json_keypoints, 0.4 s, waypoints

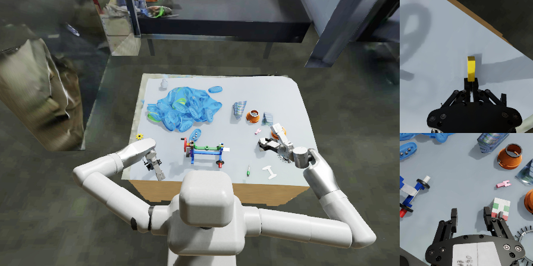R 438 -321 236, 67 38 -64, 50 -87 0, 40. L 354 301 9, -1 2 -100, -54 84 2, 4. Camera -122 19 1243, 51 1 -86, 3 -100 1
{"right": {"points": [357.7, -367.3, 313.0, 422.7, -295.5, 236.1, 452.5, -347.1, 236.2]}, "left": {"points": [356.2, 298.3, 129.4, 348.0, 310.7, 9.7, 361.0, 290.7, 9.1]}}

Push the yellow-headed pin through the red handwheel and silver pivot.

{"right": {"points": [357.7, -367.4, 313.0, 422.7, -295.7, 236.1, 452.4, -347.3, 236.2]}, "left": {"points": [355.8, 298.4, 163.4, 348.7, 309.7, 43.7, 359.5, 292.9, 43.2]}}
